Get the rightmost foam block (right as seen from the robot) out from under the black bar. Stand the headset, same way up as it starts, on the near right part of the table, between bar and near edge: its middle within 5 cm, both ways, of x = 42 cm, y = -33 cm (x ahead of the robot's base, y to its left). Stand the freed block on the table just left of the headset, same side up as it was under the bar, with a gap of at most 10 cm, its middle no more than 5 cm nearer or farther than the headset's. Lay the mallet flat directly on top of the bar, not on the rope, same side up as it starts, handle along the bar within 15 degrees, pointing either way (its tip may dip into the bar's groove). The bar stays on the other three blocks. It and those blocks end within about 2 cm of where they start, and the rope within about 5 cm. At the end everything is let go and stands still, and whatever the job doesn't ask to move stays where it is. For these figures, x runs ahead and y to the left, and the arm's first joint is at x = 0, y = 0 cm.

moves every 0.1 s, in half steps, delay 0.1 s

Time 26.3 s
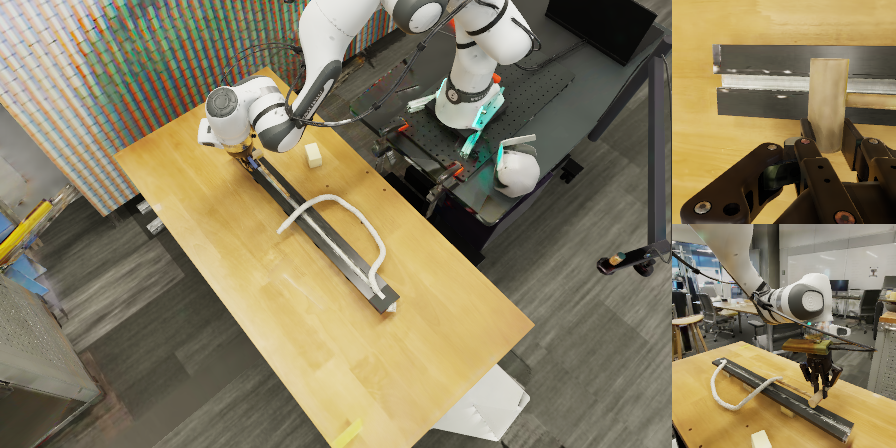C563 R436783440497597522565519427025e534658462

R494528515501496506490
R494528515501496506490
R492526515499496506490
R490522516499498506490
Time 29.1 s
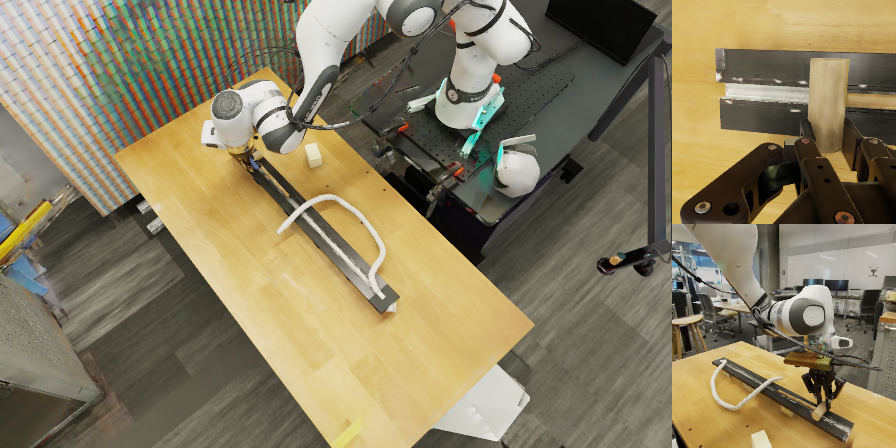C563 R435790443494597522566520427025e532660463

hold
hold
R500500498502500500516
R500500498502500500516
R500500500502500500516
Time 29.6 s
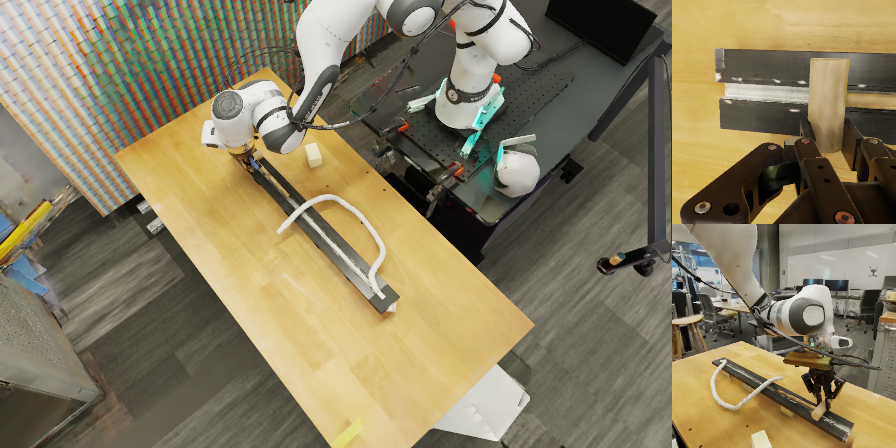C563 R435790443494597522566520428031e532660463

R498500502500500500509
R498478502
R499456504
R510434501500498498500
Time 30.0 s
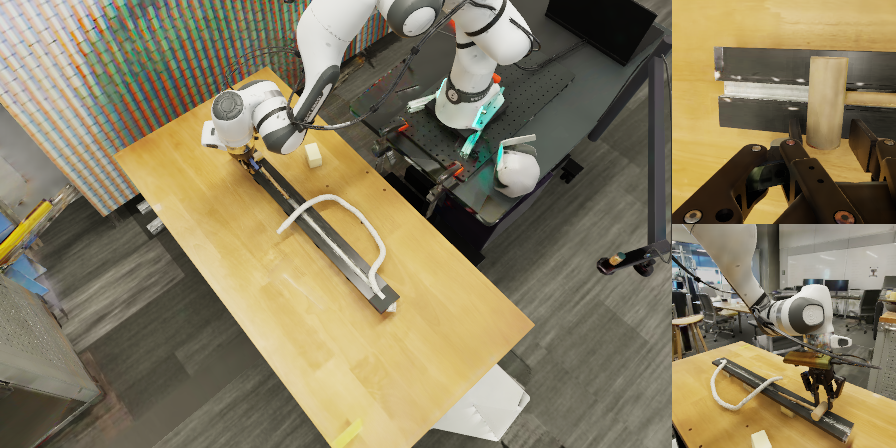C563 R434788442493597522566521427041e533658463

R526418500
R556426496501492494500
R583440490503488490500
R603458485502484488500
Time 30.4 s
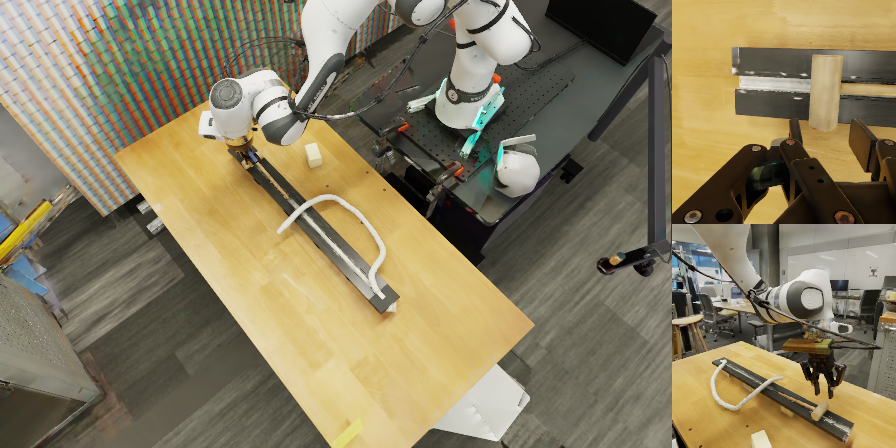C563 R438778441493597522566521428041e537652464

R611468484500482488500
R613470485500482488500
R609468488500482488500
R607466488501482490500
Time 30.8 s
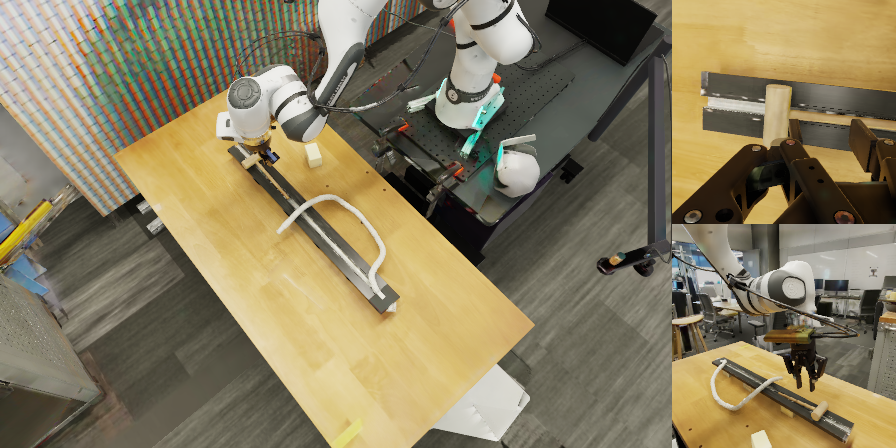C563 R452774438496597522571518432041e545644465

R605464487499482490500
R605464487499482490500
R603464487499482490500
R603464489501482490500
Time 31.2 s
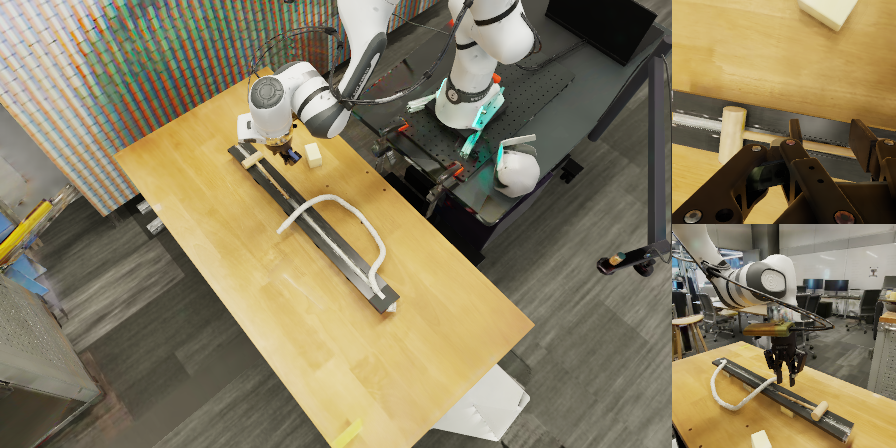C563 R467771435499598522576515437041e553638467

R602464489501480490500
R601462487501480490500
R599462487499482490500
R599460486499482490500
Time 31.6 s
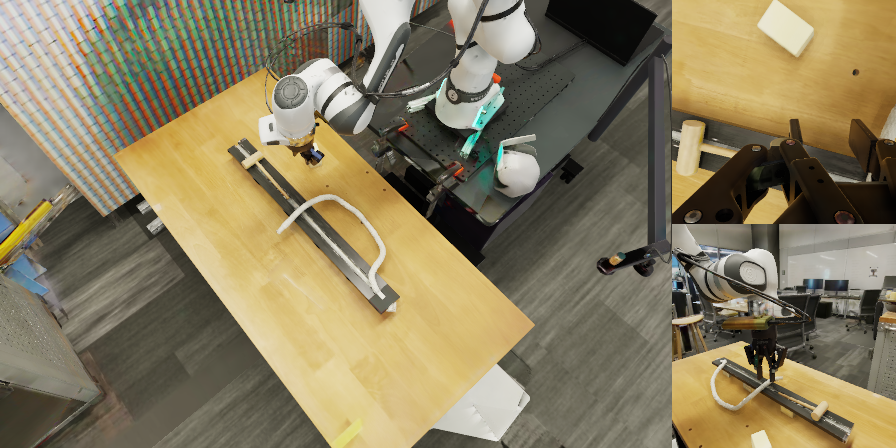C563 R481767433501597523581513443041e561632470

R599460486499482490500
R601460483499482490500
R600460481499484490500
R600460479496484488500
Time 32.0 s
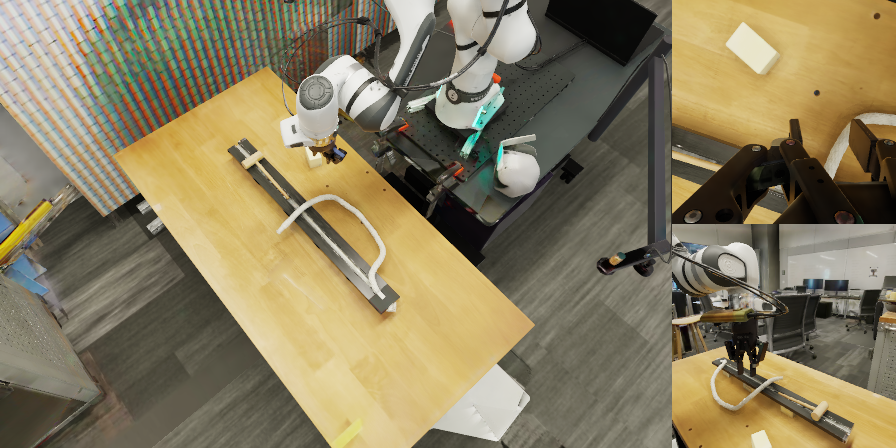C563 R495763430502597524586511450041e569628473

R600460479496484488500
R600460479496484488500
R600460479496484488500
R600460477496484488500
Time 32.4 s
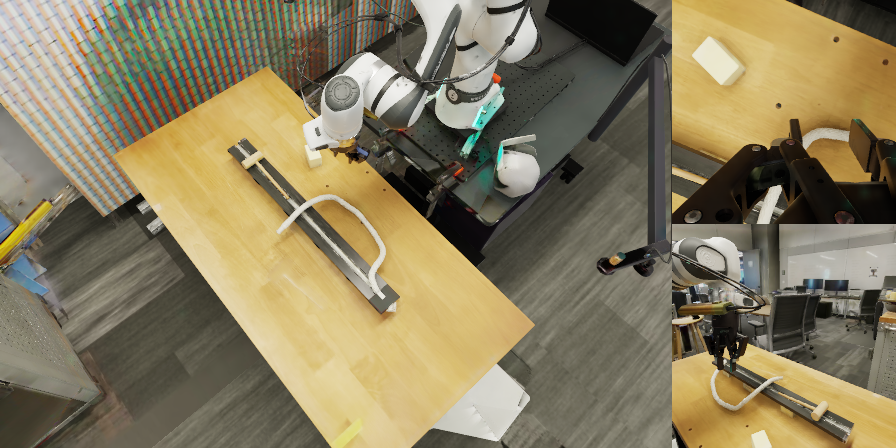C563 R509760428504597525589508455041e578625476

R598458478494484489500
R597458476494484489500
R597458476494486489500
R597458476496484488500
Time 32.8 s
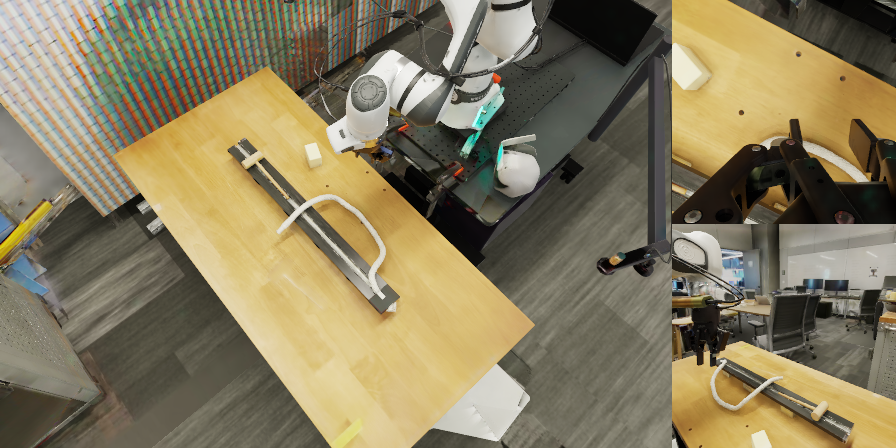C563 R523756425506596526592505461041e586623480

R597458476496484486500
R597458474494484487500
R597458472494484487500
R597458472494484489500
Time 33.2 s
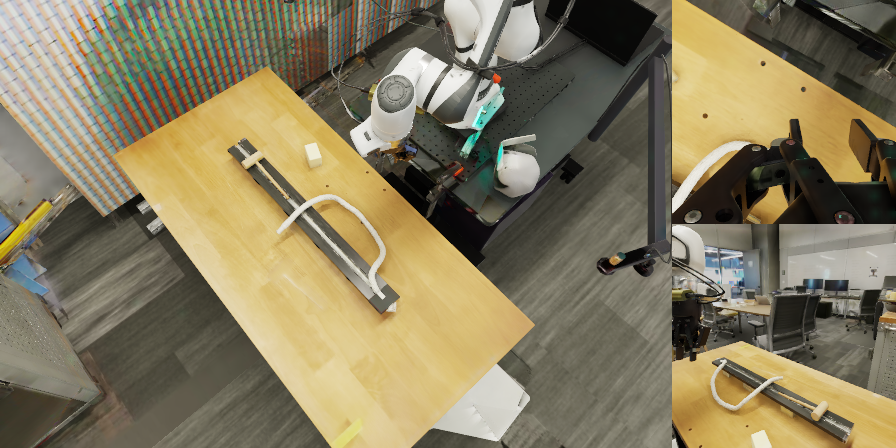C563 R537752423508596527594501467041e593622484

R599458471494484489500
R599458473494484489500
R599458475494484489500
R600460477494484487500
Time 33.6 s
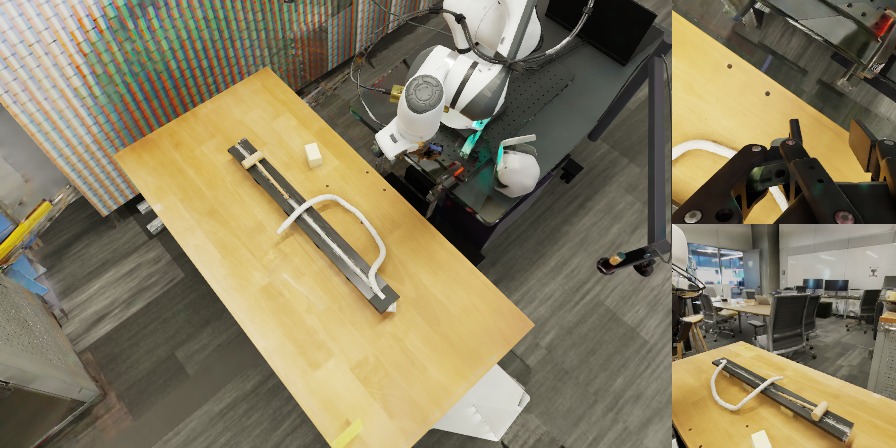C563 R551748420510596528596498473041e599622489

R600462481494482487500
R603464487496482486500
R604466491496482488500
R605468497496482488500
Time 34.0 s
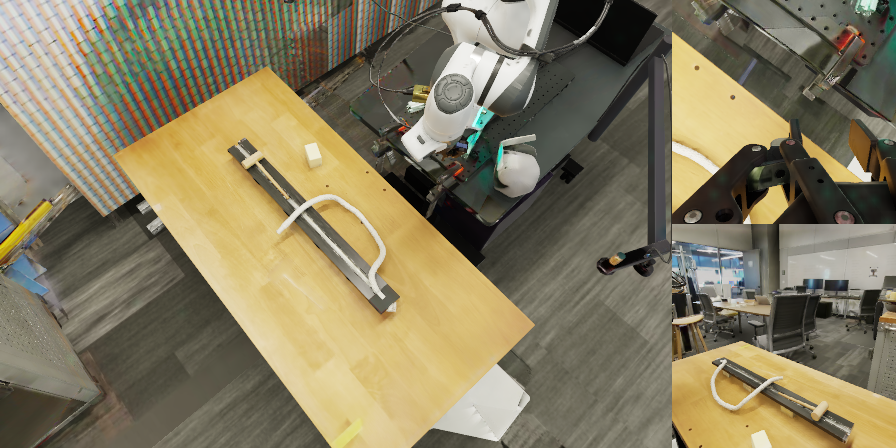C563 R565745420512595529598494480041e605622494

R605470501496484488500
R604474505496484488500
R604474509496484488500
R605476511496484488500
